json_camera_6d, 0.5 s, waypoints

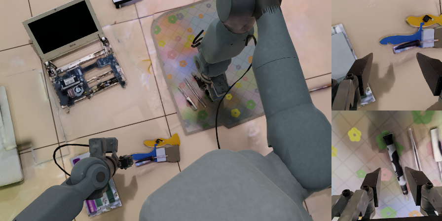R 157 -84 1442, 6 21 98, -93 37 -2, 33. L -143 156 1318, 17 -4 98, 98 -7 -17, 58. Camera 1467, 0 -20 -98
{"right": {"position": [0.157, -0.084, 1.442], "rotation": [0.361, 0.908, -0.214, -0.931, 0.366, -0.018], "gripper": 0.033}, "left": {"position": [-0.143, 0.156, 1.318], "rotation": [-0.080, -0.996, -0.025, 0.982, -0.074, -0.174], "gripper": 0.058}}

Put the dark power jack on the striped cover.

{"right": {"position": [0.138, -0.072, 1.390], "rotation": [-0.435, 0.852, -0.293, -0.892, -0.362, 0.273], "gripper": 0.072}, "left": {"position": [-0.050, 0.111, 1.389], "rotation": [0.442, -0.885, 0.149, 0.897, 0.433, -0.089], "gripper": 0.024}}
